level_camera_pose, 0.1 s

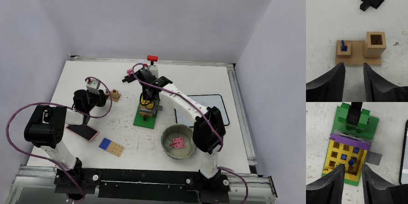R -4 775 529, -5 79 62, 100 0 8, 23. L -272 863 594, 34 32 88, 94 -4 -35, 27. Camera 935, 1 84 54, 100 -1 0
R499694382495579562600500508023 L432716398534532588594496465027

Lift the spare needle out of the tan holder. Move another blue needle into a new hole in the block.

R499693384496577564600500506023 L430713401532528590594499467026
